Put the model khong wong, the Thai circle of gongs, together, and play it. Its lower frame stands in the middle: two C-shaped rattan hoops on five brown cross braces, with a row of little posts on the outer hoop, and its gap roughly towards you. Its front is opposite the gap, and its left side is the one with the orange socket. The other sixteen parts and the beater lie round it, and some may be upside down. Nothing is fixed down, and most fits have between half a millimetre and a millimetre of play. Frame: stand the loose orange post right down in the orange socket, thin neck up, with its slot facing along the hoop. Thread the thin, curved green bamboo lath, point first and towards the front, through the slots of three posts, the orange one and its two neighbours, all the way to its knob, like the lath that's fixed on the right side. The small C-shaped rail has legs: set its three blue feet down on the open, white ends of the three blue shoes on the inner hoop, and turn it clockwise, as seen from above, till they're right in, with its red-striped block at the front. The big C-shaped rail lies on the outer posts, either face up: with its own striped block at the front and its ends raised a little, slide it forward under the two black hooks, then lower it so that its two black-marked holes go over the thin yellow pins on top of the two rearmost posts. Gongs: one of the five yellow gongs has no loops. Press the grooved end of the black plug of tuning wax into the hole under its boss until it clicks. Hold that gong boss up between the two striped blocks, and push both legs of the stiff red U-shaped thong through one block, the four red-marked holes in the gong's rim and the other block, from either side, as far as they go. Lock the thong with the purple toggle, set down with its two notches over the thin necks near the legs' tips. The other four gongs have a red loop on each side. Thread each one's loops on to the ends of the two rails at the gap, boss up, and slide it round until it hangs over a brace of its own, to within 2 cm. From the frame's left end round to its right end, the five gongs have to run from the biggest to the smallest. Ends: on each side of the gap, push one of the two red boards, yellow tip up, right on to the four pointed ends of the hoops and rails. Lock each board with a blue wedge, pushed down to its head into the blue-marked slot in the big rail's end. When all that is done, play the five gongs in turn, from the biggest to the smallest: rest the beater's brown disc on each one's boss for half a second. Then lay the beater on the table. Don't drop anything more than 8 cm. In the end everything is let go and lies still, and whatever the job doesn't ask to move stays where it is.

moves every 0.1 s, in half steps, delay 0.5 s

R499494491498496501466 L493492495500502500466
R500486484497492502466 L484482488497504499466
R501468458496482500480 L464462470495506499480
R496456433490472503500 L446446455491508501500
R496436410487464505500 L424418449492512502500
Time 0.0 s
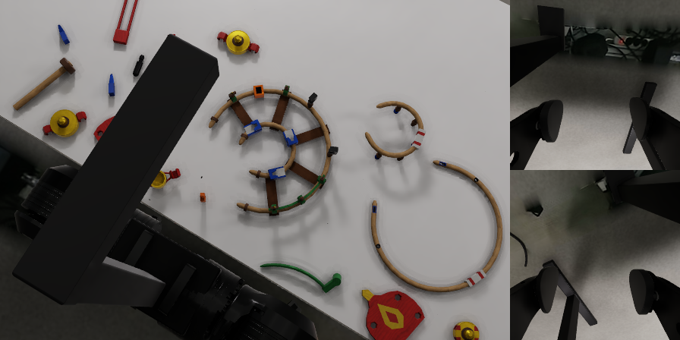C578 R506857234509599510442497581084e504749228 L436858275498600507409496541084e433752267

R498422402485458506500 L414398448491512501500
R512398402486462504500 L414378464492510502500
R522380411489468504500 L419366480493508504500e393398444
R534366431494480501500e534400388 L434358502497506502500e403396461
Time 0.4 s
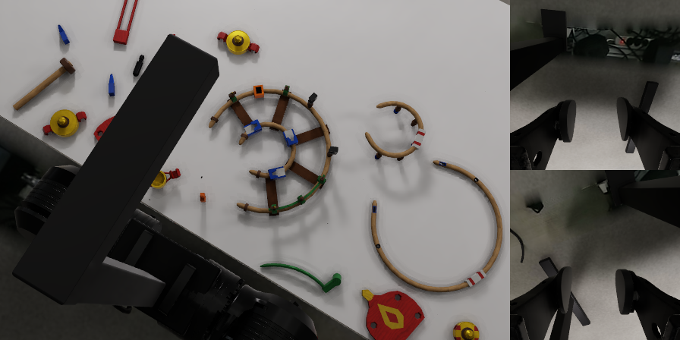C578 R506851231506599509433497574051e500746215 L433852273500600505410498544051e425748256

R541360444495490499500e540394402 L439358515498508501500
R546354457497494499500 L444358523
R548354463 L448358526
R554356478 L463360540
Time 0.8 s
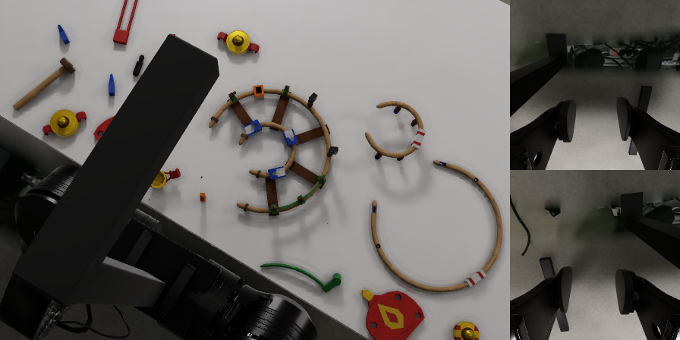C578 R508833216500600502416499554051e501733193 L420829267501600500413501548051e408733241

R556358488 L476366554
R567372528 L507384584e467482538
R573386557 L530400603502506503500e467522570
R580410597502496496500e587518530 L561422624508504498500
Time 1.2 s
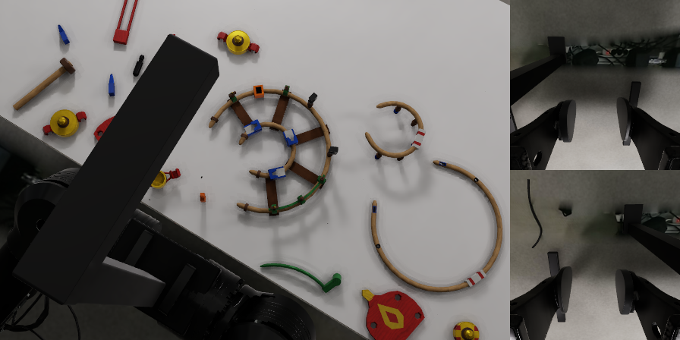C578 R516805209500600502414499550051e508714177 L411802272501600500413501549051e394716237

R582430617503494494500e613538555 L569434631508508498500
R588440634509496492500 L573442638513510495500e470530682
R592440638513494490500 L571444641517510493500e481500689
R594446637521492485500e614494584 L561448636523514491500
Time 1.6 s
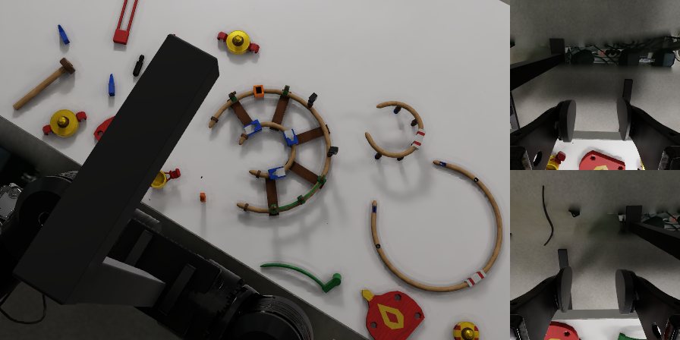C578 R527780212497600498414499552051e520701173 L410778285499600496412501548051e385710246

R599450637531492482500e592480574 L559454637530514485500
R598456624540492477500 L558464628537512476500
R592462618548492475500 L554470621543512470500e506490545
R580470609551492477500 L551476611544510468500e505494529
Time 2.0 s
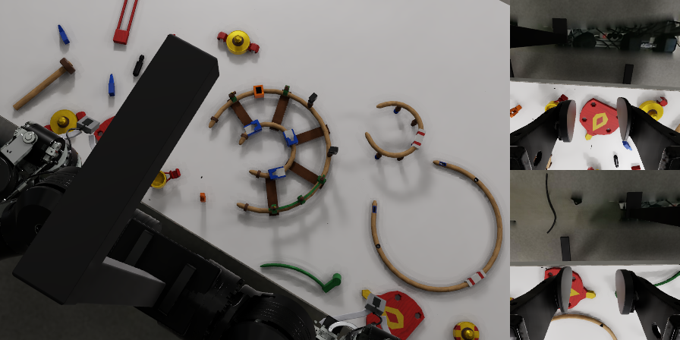C578 R541768234498600499414499550051e539704183 L425767308504600500413503549051e381717271

R575476604552492479500 L542480603541510471500
R570478600552494481500 L544480604540510470500
R569478599552494481500 L549482603538510466500
R568480597552492481500 L550482601538510466500
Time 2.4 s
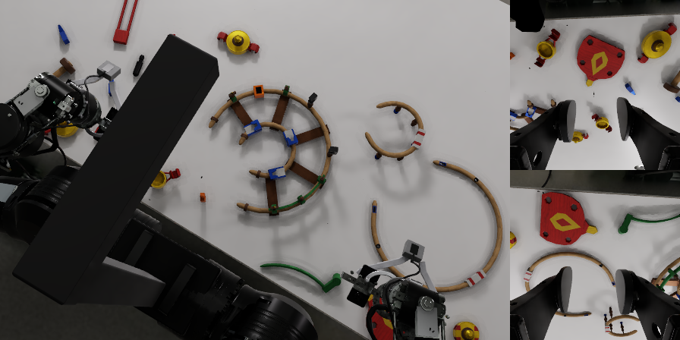C578 R558760258510596524410499543051e552705194 L437760334521595524418504556051e383719289

R568480597550494482500 L549480599538508466500
R561480585545496485500 L543482586534506471500
R554480577541496487500 L537484576529506474500
R543484563533496490500 L533488560522506478500
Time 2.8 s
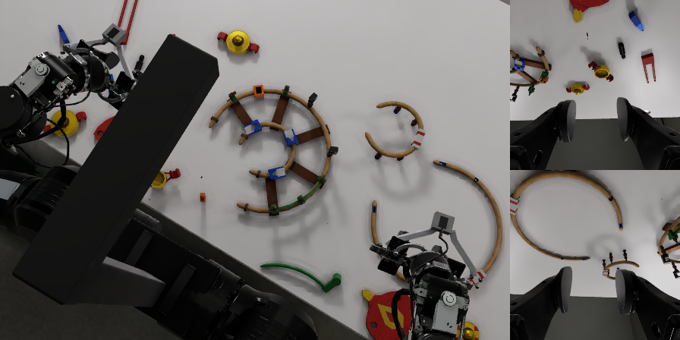C578 R572756278520579558406499535051e551712198 L446755355542578547424503565051e387722293

R535486552526498494500 L527490549516504484500
R524490537519500496500 L518494531512504488500
R517492525512500497500 L514494520508502493500
R508494514506500499500 L507500508
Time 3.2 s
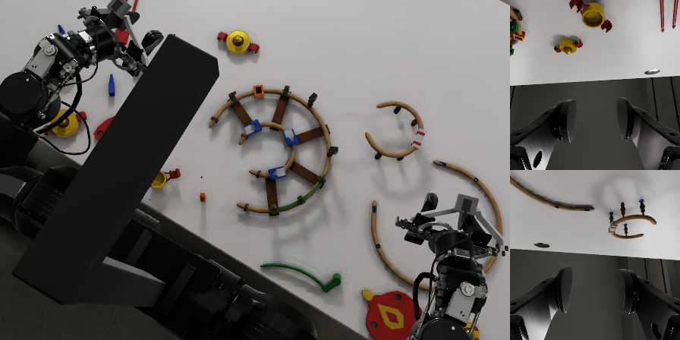C578 R584753294524555580404501528051e550720205 L454752373559554560429500570051e394729298

R504496507 L505500501
R502498503
R500500504
R500498504
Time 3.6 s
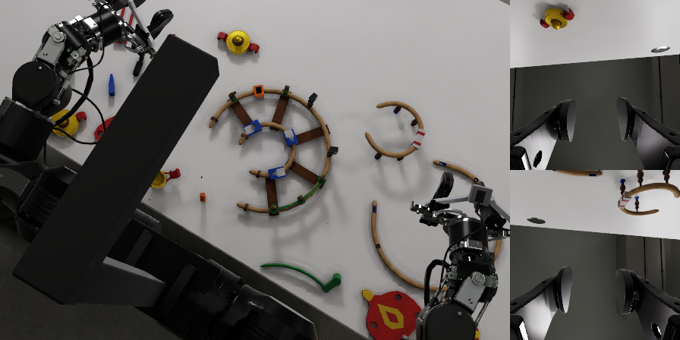C578 R589751301524543587403501526051e550724210 L457750380564543564430499571051e399732301

R500498504
hold
hold
hold
hold
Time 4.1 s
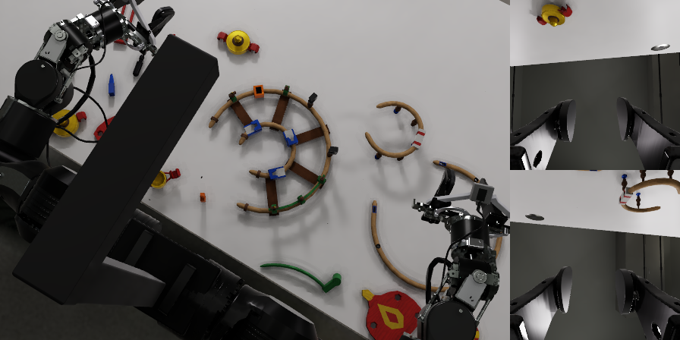C578 R589751302524542587403501526051e550725211 L458750381564542564430499571051e400733302

L501500490500502500487
L502500480498506501487
L506502455498512504493
L509500437499516505500
L513506411497524511500
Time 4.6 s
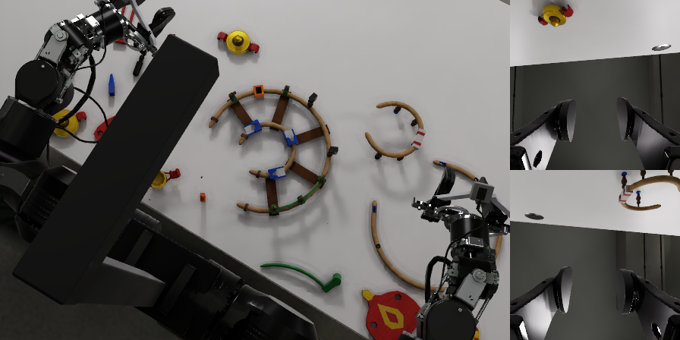C578 R590751302524542587404501526051e550725212 L458750381565542563430499572051e399733301

L517510395495528512500
L520514384495530512500
L519518382495530512500
L521524377494532513500
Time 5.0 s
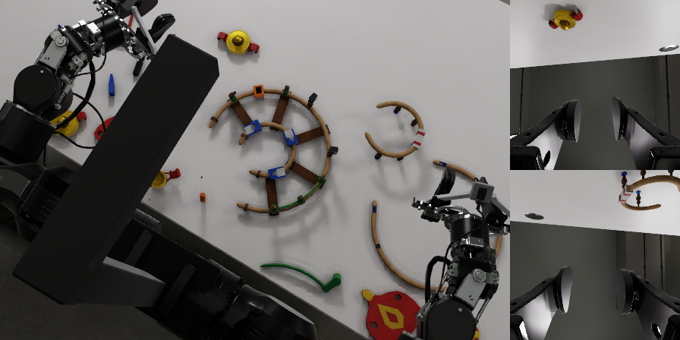C578 R590751302524542587404501526051e550725212 L460750373568543559435499576038e397732298

L521526377494532513500
L522528378494532513500
L522530378494532510500e481480479
L523536380494532510500e486486480
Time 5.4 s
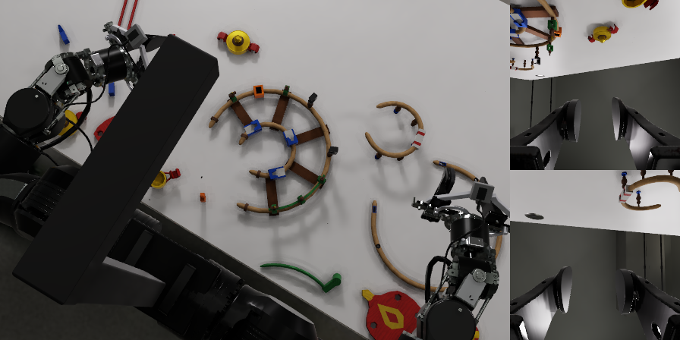C578 R590751302524542587404501526051e550725212 L465752352576549543452497588038e391729291

L521540381493532511500
L522548390493528508500
L522556395493526508500
L519562413493520504500e512518481
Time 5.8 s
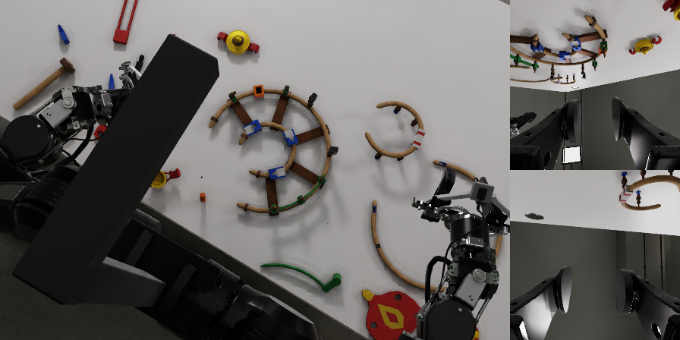C578 R590751302524542587404501526051e550725212 L470757329579556525473496596038e387727284

L516562433495514503500e511516491
L507562461496508505500
L509550481498506501500
L505536493
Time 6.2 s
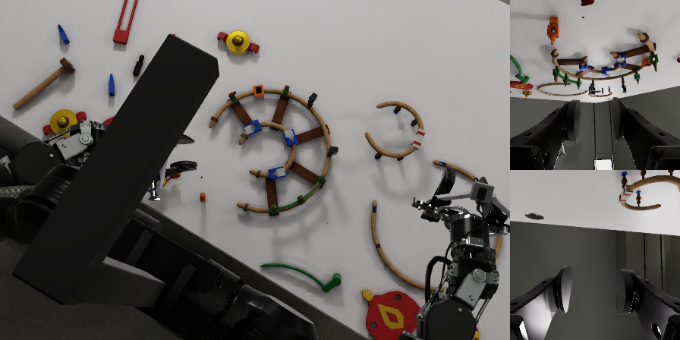C578 R590751302524542587404501526051e550725212 L474767307577563506494497600038e387727280

L504522495
L502510499e499498514
Le496494516
hold
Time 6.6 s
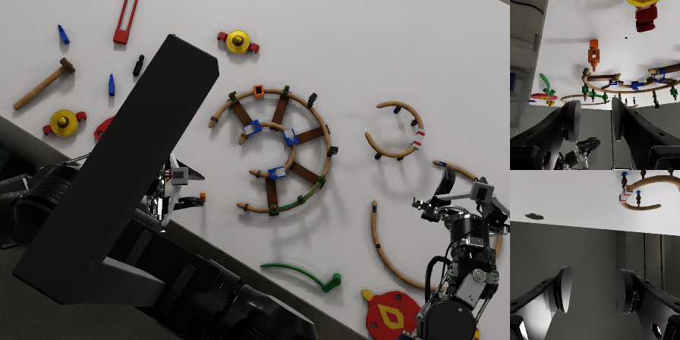C578 R590751302524542587404501526051e550725212 L476779297577564499502499600038e390731278

L499500505
hold
L498500504
hold
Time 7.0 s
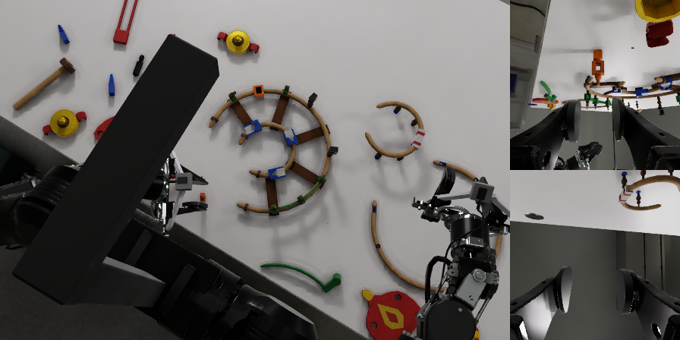C578 R590751302524542587404501526051e550725212 L477782296577564498503500600038e391732278

hold
hold
hold
L496510500
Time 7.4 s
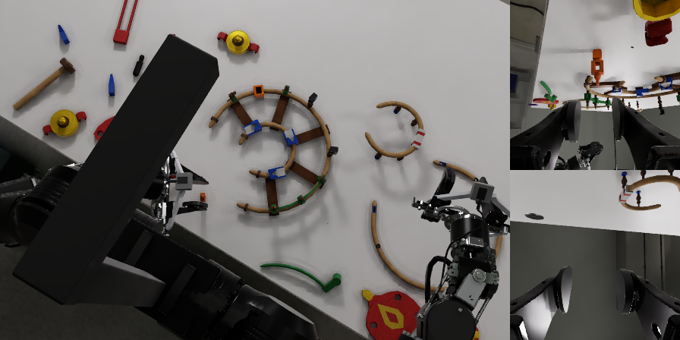C578 R590751302524542587404501526051e550725212 L477782296577564498503500600038e391732279

L492518502
L493532500
L496540498
L501534497e509508511
L505522497e506506515
L504518500
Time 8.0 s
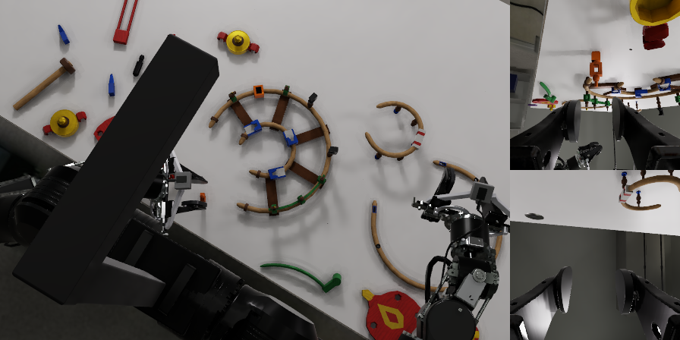C578 R590751302524542587404501526051e550725212 L476783297577564499502500600038e391732279

L501520502
L501518502
L503512498
L505506497
